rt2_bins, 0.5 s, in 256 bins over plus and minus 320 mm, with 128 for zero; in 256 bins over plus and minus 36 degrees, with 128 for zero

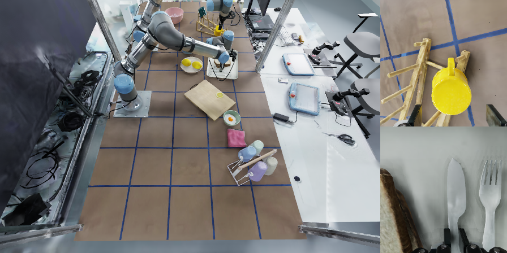R 695 -12 18, -1 0 -100, -14 -99 0, 14. L 709 435 148, 0 51 -86, -21 -84 -50, 78. Camera 423 -1126 1010, 1 49 -87, 100 0 1

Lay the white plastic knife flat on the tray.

0 128 128 129 128 128 128 184 128 128 128 128 128 128 29
